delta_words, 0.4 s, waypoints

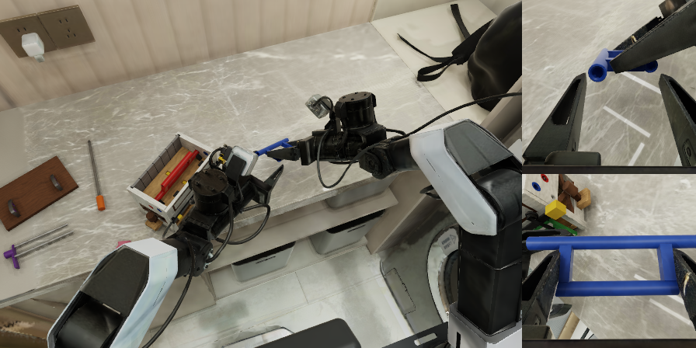R 46 599 426, -86 44 26, 49 56 66, 87. L 10 589 385, 56 20 81, 82 -2 -57, 60. Camera 675, 0 85 52, 100 0 0

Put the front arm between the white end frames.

R right 2 up 3 tipaway 0 close 41 L right 5 down 2 tipaway 0 close 1
